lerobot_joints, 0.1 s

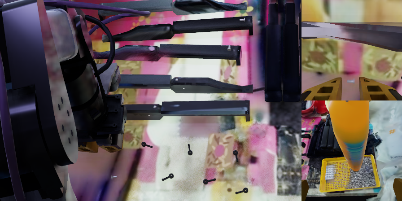R joints -41 40 64 -66 -33 -25, 191 -218 311, 83 0 -56, 0 -100 -1, 93. L joints 16 105 59 -44 0 13, 289 251 12, 0 0 -100, 6 -100 0, 15. Camera -109 2 714, 55 22 -81, 12 -98 -18
{"right_j1.pos": -40.5, "right_j2.pos": 40.3, "right_j3.pos": 64.1, "right_j4.pos": -65.9, "right_j5.pos": -32.7, "right_j6.pos": -25.4, "right_grip.pos": 100, "left_j1.pos": 15.6, "left_j2.pos": 104.8, "left_j3.pos": 59.0, "left_j4.pos": -44.3, "left_j5.pos": 0.1, "left_j6.pos": 12.5, "left_grip.pos": 16}

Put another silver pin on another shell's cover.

{"right_j1.pos": -40.5, "right_j2.pos": 40.3, "right_j3.pos": 64.1, "right_j4.pos": -65.9, "right_j5.pos": -32.7, "right_j6.pos": -25.4, "right_grip.pos": 100, "left_j1.pos": 15.5, "left_j2.pos": 105.4, "left_j3.pos": 59.0, "left_j4.pos": -44.2, "left_j5.pos": -0.1, "left_j6.pos": 12.5, "left_grip.pos": 8}
